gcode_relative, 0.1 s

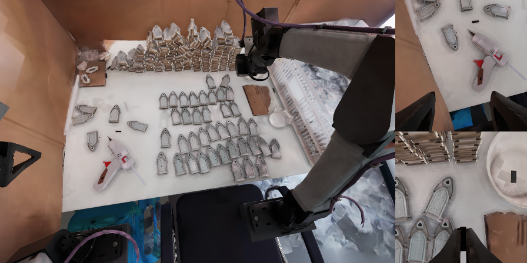R 496 -266 102, 48 -3 -87, -5 -100 1, 5. L 197 300 243, 40 -10 -91, -25 -97 0, 50. Camera 72 -1 548, 40 -12 -91, -15 -99 6

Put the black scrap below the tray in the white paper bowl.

T1 G91 G1 X0.0 Y-14.2 Z-0.8 A0.0 B0.7 C-0.8 S0.0
T2 G91 G1 X0.0 Y0.0 Z0.0 A0.0 B0.0 C0.0 S50.1
